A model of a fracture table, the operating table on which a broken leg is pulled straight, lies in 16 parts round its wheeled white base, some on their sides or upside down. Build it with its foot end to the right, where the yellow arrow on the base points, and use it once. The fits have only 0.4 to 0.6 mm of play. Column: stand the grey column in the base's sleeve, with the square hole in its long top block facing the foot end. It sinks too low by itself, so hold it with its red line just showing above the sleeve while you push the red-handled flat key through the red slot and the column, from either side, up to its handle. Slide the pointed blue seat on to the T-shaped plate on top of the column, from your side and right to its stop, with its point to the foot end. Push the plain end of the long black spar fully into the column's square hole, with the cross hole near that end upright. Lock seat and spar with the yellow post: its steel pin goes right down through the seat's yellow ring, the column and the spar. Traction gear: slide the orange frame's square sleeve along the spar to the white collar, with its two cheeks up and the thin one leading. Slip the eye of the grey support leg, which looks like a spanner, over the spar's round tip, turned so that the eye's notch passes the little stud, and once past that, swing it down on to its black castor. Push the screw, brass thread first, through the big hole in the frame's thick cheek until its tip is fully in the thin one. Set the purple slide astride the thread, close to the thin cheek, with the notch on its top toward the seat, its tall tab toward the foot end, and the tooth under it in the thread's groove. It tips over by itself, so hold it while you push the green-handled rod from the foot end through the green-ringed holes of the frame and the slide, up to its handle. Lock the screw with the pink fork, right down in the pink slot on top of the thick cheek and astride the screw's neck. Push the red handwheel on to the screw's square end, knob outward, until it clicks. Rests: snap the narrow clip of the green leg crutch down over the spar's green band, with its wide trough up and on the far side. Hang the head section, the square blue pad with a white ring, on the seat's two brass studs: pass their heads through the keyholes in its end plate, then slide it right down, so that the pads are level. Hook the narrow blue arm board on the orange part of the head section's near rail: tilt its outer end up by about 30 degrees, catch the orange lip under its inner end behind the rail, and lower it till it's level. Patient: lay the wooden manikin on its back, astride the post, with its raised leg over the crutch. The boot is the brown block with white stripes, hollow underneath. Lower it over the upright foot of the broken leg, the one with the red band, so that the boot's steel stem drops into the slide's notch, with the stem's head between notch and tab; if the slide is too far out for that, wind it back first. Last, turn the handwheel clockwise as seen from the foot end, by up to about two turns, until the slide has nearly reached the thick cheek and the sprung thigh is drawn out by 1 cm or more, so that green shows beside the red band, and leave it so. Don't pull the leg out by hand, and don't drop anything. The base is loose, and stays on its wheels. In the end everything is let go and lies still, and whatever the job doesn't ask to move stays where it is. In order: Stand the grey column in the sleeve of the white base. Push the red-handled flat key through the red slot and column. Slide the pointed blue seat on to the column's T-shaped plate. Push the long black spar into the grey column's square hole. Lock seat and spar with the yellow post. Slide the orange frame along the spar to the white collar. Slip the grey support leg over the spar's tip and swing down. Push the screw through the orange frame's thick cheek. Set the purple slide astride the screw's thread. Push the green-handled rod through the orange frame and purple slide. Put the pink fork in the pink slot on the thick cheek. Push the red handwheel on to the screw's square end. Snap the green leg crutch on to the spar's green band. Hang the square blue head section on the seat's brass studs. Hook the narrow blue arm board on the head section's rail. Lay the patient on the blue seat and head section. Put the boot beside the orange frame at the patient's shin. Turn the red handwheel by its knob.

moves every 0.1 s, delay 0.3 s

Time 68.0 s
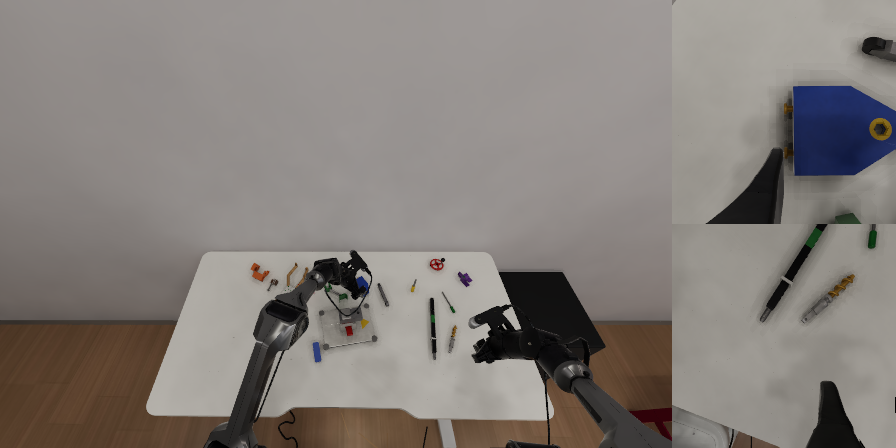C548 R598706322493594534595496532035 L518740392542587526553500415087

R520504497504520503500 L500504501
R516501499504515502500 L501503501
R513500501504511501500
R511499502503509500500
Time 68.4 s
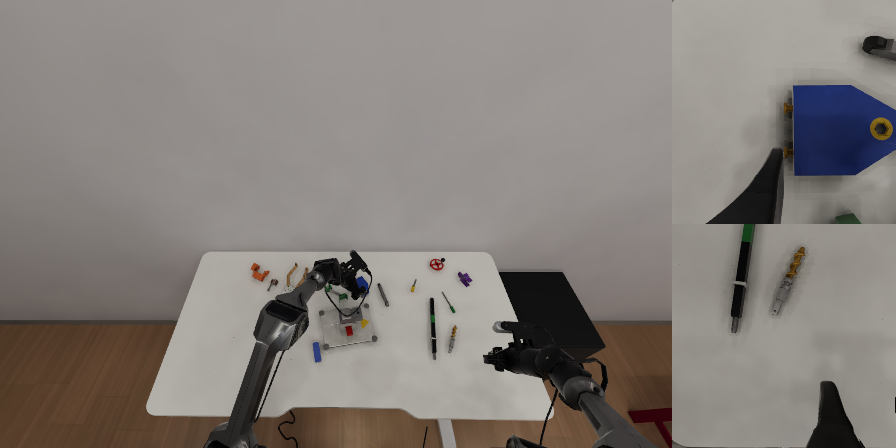C548 R607710317496593537600506495035 L518740392542587526553500415087

R508498503503506499500
R507498504503504499500
R507498504502503499500
R507498504502502498500
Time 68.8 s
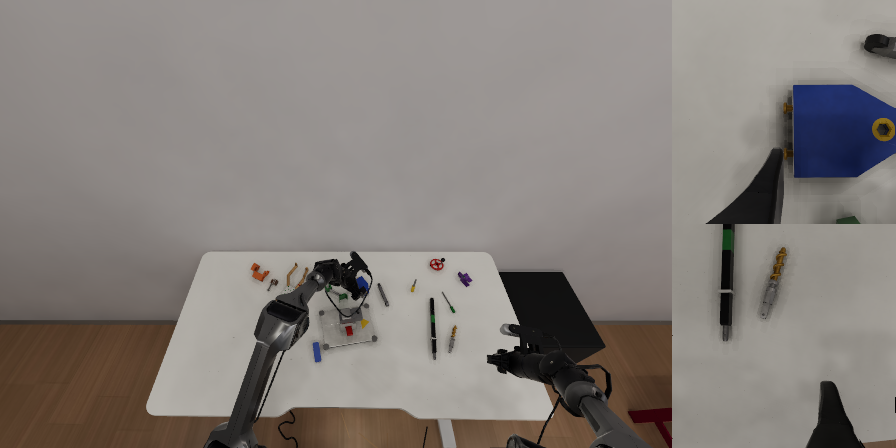C548 R609711315498592539598509485035 L518741392542587526553500415087

R506498504502502498500
R505498504502502499500
R503498503
R502499502
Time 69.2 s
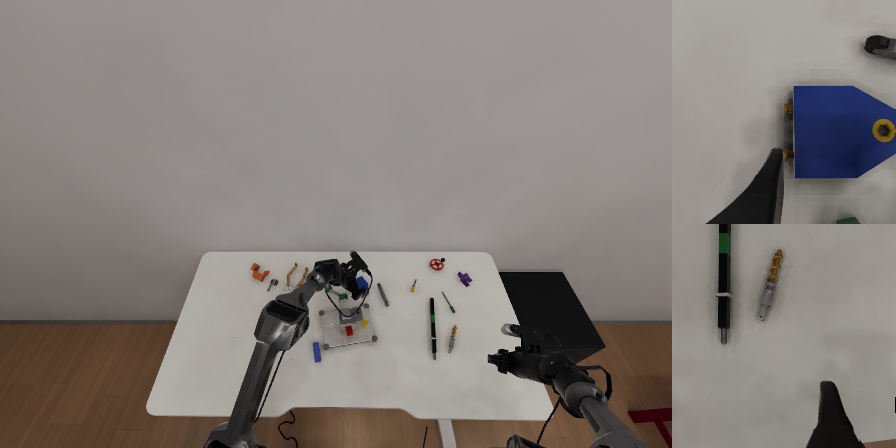C548 R610711315499592539598508483035 L518741392542587527553500415087

hold
hold
hold
hold
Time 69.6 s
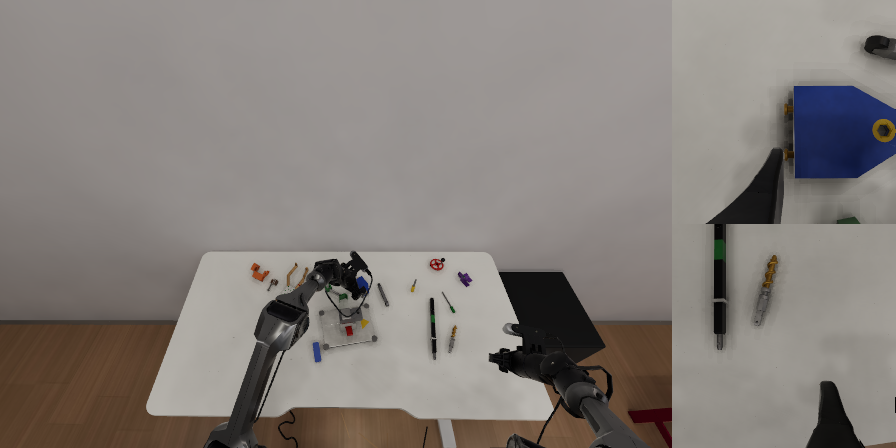C548 R611711316500591540598508482035 L518741392542587527553500415087

L504508503
L508516506501500500500
L511522507
L512525506
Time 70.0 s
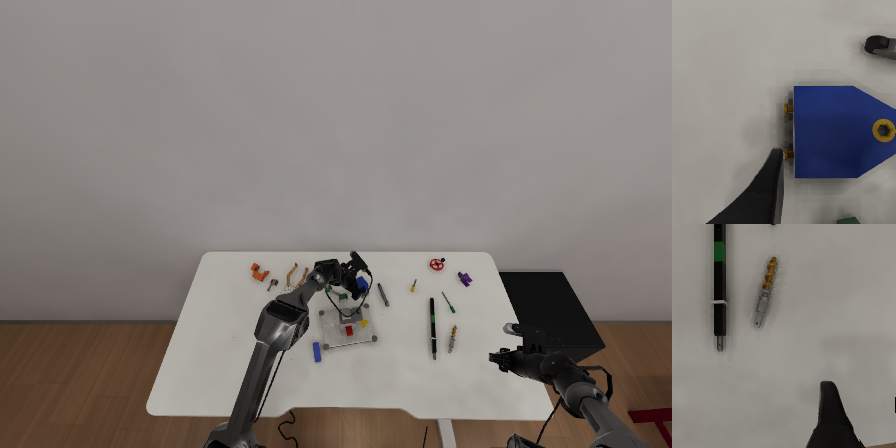C548 R611711316500591541598508481035 L518741392542587527553500415087

L509519504
L507514502
L504508501
L502505500
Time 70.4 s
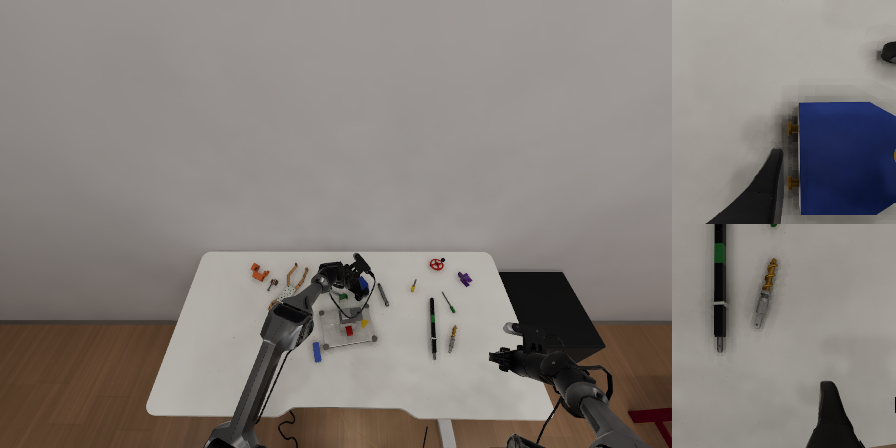C548 R611711316500591541598508482035 L522748394542586528553502415087

L501504498
L500503497
L500503496
L500502496
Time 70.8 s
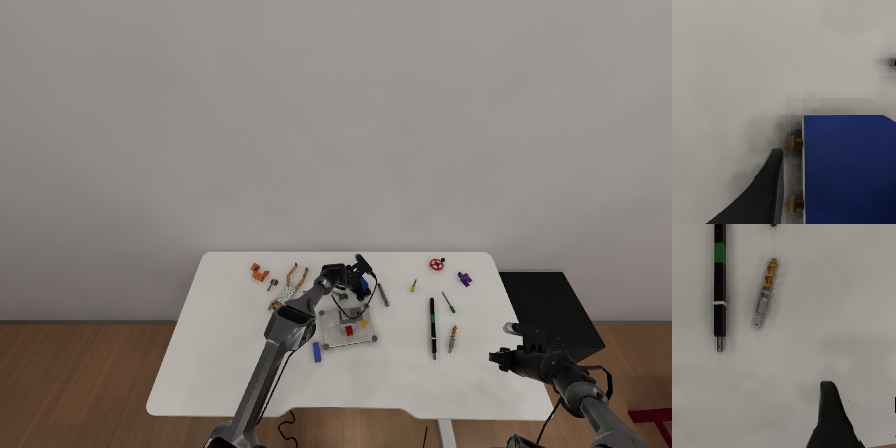C548 R611711316500591541598508482035 L523750396542586529553502415087

L500502496498501500492
L500502496498500500492
L500502498499500500460
L500501499499500500460
